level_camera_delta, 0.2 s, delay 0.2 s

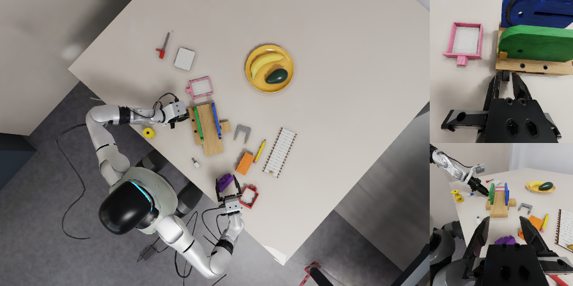R 40 1218 -89, -22 18 96, 98 1 22, 60. L -117 1305 169, 70 69 16, 22 0 -98, 23. Camera 1327, 0 100 4, 100 0 0

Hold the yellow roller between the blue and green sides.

R500500500500500500501 L484478496500502502499
